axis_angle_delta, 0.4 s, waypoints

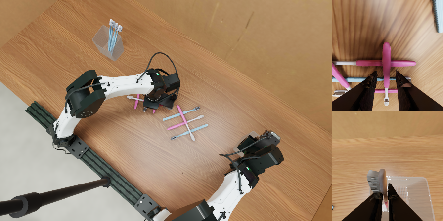R 471 -374 132, 75 -3 -67, -5 -100 -1, 5. L 360 74 21, -6 10 -99, -91 -41 1, 35. Camera 170 -147 946, 21 15 -97, 62 -79 1

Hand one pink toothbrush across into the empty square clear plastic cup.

right position: 0.0 0.0 0.0; rotation: 0.68 0.33 0.65 0.1; gripper: 0.0
left position: -0.3 -0.2 -1.2; rotation: 0.45 0.86 0.25 0.3; gripper: 3.6
